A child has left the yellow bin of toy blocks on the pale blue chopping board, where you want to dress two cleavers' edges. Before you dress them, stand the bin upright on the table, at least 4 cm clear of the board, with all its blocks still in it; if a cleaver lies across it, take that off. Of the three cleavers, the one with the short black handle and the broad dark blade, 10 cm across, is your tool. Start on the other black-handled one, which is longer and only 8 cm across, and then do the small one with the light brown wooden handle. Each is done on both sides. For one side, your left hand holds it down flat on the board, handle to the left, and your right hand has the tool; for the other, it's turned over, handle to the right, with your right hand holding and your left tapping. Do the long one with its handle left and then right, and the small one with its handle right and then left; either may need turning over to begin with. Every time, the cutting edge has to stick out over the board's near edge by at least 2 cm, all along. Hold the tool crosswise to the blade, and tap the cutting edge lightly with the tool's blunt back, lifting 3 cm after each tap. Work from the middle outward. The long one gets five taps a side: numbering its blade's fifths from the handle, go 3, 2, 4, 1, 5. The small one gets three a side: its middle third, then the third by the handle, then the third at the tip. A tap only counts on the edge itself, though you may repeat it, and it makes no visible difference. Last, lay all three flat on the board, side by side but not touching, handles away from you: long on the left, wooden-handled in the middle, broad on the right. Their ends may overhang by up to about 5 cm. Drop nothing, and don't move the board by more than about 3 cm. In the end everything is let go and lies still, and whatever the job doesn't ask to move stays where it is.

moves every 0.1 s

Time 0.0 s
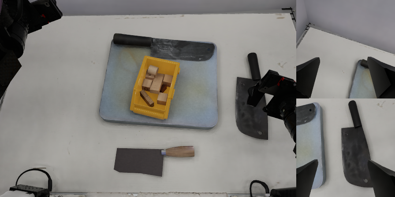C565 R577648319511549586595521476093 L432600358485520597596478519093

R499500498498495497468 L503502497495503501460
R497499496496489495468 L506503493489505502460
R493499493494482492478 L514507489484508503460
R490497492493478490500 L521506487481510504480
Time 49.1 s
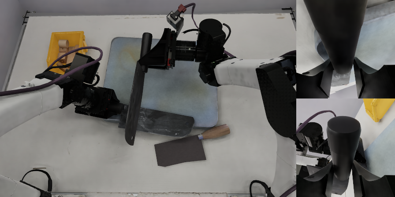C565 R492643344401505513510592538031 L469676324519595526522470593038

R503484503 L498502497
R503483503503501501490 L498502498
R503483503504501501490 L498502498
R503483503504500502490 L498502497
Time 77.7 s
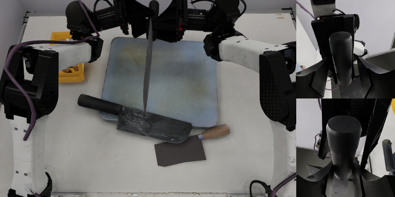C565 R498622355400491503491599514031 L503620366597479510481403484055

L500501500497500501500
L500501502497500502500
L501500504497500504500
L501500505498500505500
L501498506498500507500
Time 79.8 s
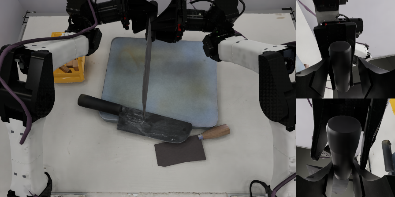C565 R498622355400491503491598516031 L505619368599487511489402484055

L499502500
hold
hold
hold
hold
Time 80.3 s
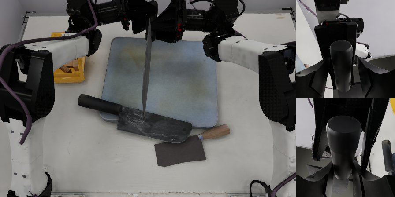C565 R498622355400491503491598516031 L505620368599487511489402484055

hold
hold
hold
hold
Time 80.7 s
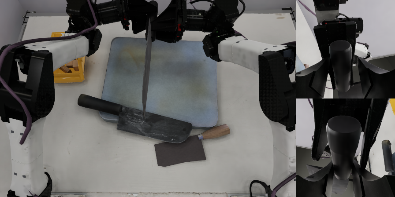C565 R498622355400491503491598516031 L505619368599487511488402484055

L500501501500500500460
L501501501500500500460
L501501501500500500460
L501501501500500500468
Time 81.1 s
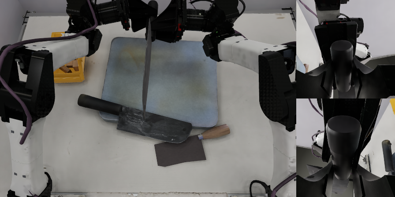C565 R497622355400491502491598516031 L505619368599487511488402484033

L500500501500500500468
L500500501500500500468
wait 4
R499501500499500499540
R500500500499500499540
R500501500499500500539
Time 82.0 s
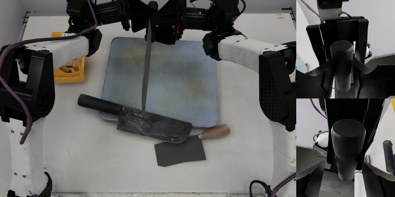C565 R497620355400490502491598516069 L505620368599487510489402483033

R500504500499500499505 L500499502
R500506499 L500497502
R500506499 L500496502
R500506499 L500496502
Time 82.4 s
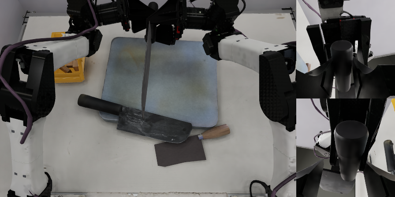C565 R497620355400491502491599514071 L505621368599487510489402482033

R500506499 L500496502
R513506499 L500496502
R525507499 L500496502
R539508498 L495498500498498502490
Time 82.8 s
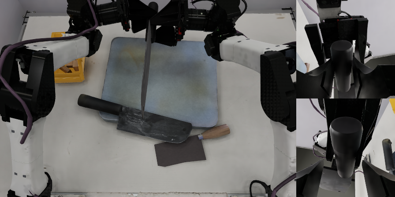C565 R500622355400491503492599514071 L505620368599487510489402484033

R549506498 L490499498497496505490
R542503496 L489499496497496506490
R526500493502497500500 L485497492497494509490
R510498490502496500500 L483491488499494512490
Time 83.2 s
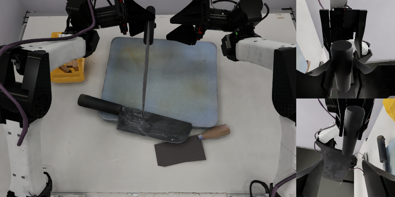C565 R513623358401491507492599514071 L503624369599493514494401492033

R501499490501496500500 L480488482499493515490
R499500491500497500500 L478490478499494516490
R499501492499497500500 L474497473497494518490
R499502492499497500500 L471505470495495519490
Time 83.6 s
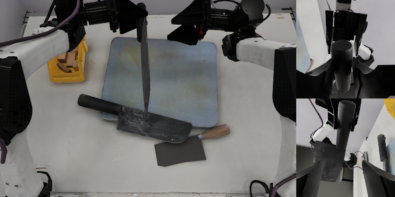C565 R513623356401491505492598516071 L496620367596509526511401495033

R499502494 L466512466492495520490
R499502496 L462513461491496521490
R500502499 L460511456491497520490
R500502500 L459509453491498519490
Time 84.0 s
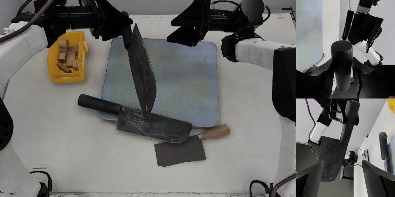C565 R513622355400491503491598516071 L486624363589529535529405506033

R500502501 L470506457493501514490
R500503502 L471506456493502513490
R500502502 L471506455492502512490
R500502502 L474503457493503510490
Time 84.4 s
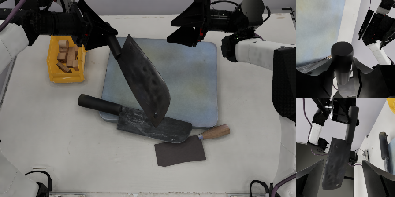C565 R513622355400491503491598516071 L473627356577551540547414518033

R500502502 L471500456494502510490
R500502501 L470499456494502509490
R500502501 L475499457494503508490
R500502502 L473501457493503508490
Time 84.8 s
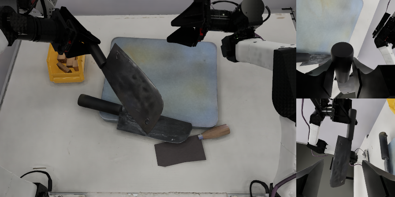C565 R513622355400491503491598516071 L461628350564564542558423528033

R500502501 L473503457492503508490
R500502501 L476503459493504507490
R500502501 L474502459493503508490
R500502501 L473502460493502508490
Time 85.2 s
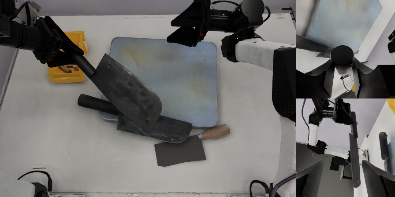C565 R513622355400491503491598516071 L449631343551576540566435538033

R500502501 L478501462494503506490
R500502501 L476502463494503507490
R500502501 L475505464494503508490
R500502501 L479505467494503507490
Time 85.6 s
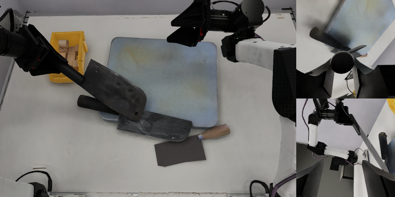C565 R513622355400491503491598516071 L438633337539584538569446548033

R500502501 L475509467494503510490
R500502501 L471512468493502512490
L475513473494503510490
L472516473493503512490
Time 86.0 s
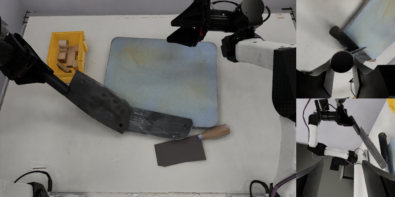C565 R513622355400491503491598515071 L428635331526591534571459557033

L469519474493502514490
L476517477494503512490
L472520477493502515490
L465523477491501518490
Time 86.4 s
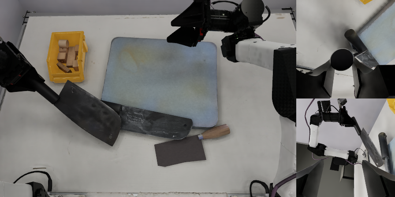C565 R513622355400491503491598515071 L422638327516594529572469563033

L472520481493502515490
L473522483493501514490
L476525486493500515490
L473535485491498518490
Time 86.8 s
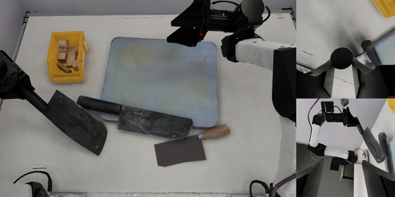C565 R513623355400491503491598515071 L412645324496597522570486570032

L473539483489498520490
L478533485490500517490
L482531487491503512490
L487531489493506508490
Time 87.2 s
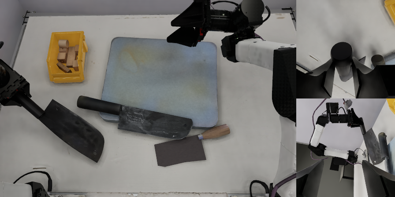C565 R513623355400491503491598515071 L407651322484597518564496576032

L490533489493508506490
L491532488492509505490
L494528488492509504490
L494525488492509503490
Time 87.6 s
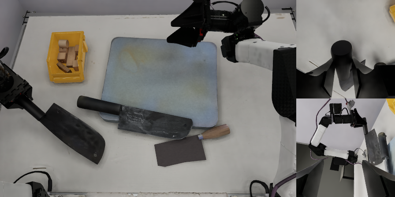C565 R513623355400491503491598515071 L405657322480596518564498577032

L496524487492510502490
L497524487492510501490
L497524486492510501490
L498523486492510501490
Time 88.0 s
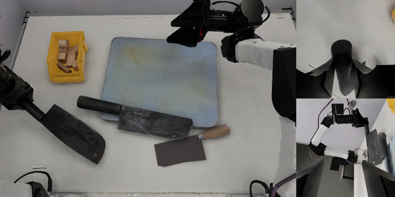C565 R513623355400491503491598515071 L404660323479596519563499578032

L499520485491510501490
L499517485491511500490
L500515485491511500490
L500514485491511500490
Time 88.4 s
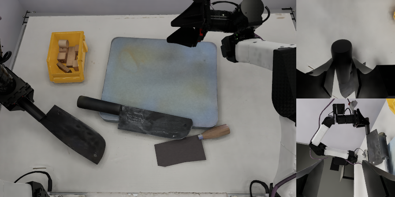C565 R513623355400491503491598515071 L404661323479596518563499578032

L500514485492511500490
L500514485492511500490
L501512486492510500490
L501508489493509500490
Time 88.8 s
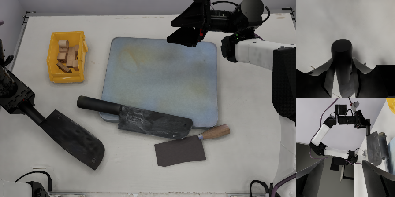C565 R513623355400491503491598515071 L403664321479597515566502575032

L501503493495507500490
L501501495497506500490
L501500496498504500490
L502500496
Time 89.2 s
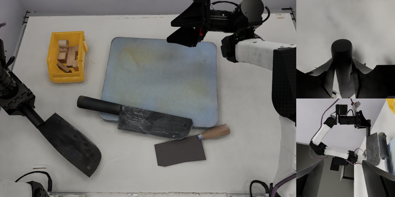C565 R513623355400491503491598515071 L403665320480597514570504571032

L502499497
L502499498
L501499498
L501499499
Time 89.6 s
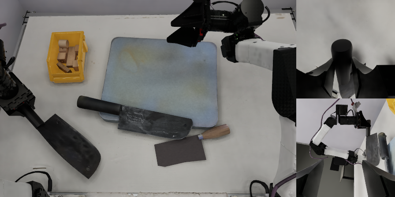C565 R513623355400491503491598515071 L403665319480597513571505571032

hold
hold
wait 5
L498506500504500493490
L495514500507501487490
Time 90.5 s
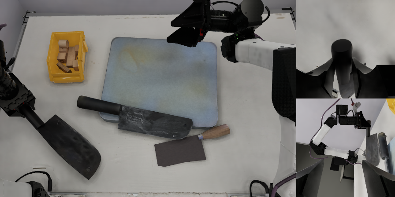C565 R513623355400491503491598515071 L403666318482598512570504571032

L494521501510502481490
L494523507513505479490
L497522514516508479490
L499523518517509480490
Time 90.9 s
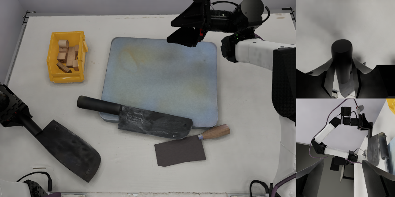C565 R513623355400491503491598515071 L400672314497599516567490573032

L500524518516509481490
L501524517515508483490
L501520517514507487490
L502517516512507489490
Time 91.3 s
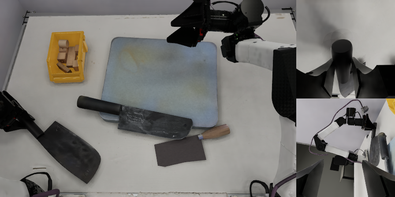C565 R513623355400491503491598515071 L399680315514596524566473570032

L502514516510506493490
L502512515509505496490
L501509513508504498490
L500506512507503498490
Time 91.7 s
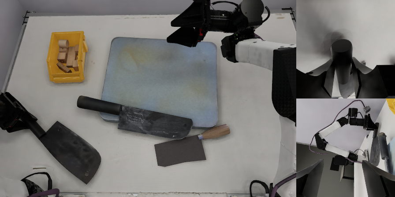C565 R513623355400491503491598515071 L399682316518595527566468568032

L500504511506503498490
L499504511506503499490
L499504511506503499524
L499503511506503499524
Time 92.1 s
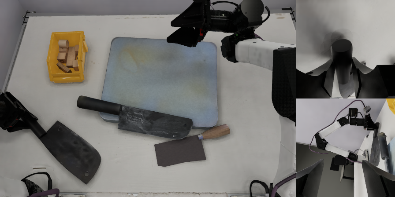C565 R513623355400491503491598515071 L399683317519594528567467567042

L499503509505502499523
L500503506503501499500
L501503502
L501502500
